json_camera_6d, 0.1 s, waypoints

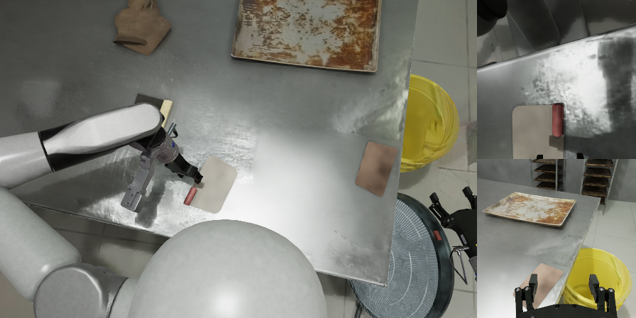R 477 84 811, -16 -84 52, 98 -17 4, 69. L -133 46 969, 24 44 86, -87 -29 39, 46. Camera 1009, 0 -27 -96
{"right": {"position": [0.477, 0.084, 0.811], "rotation": [-0.058, -0.518, -0.853, 0.985, -0.170, 0.036], "gripper": 0.069}, "left": {"position": [-0.133, 0.046, 0.969], "rotation": [-0.420, 0.850, -0.318, -0.874, -0.286, 0.392], "gripper": 0.046}}

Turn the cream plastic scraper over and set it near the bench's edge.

{"right": {"position": [0.477, 0.084, 0.811], "rotation": [-0.058, -0.518, -0.853, 0.985, -0.170, 0.036], "gripper": 0.069}, "left": {"position": [-0.132, 0.077, 0.972], "rotation": [-0.420, 0.869, -0.260, -0.906, -0.386, 0.173], "gripper": 0.045}}
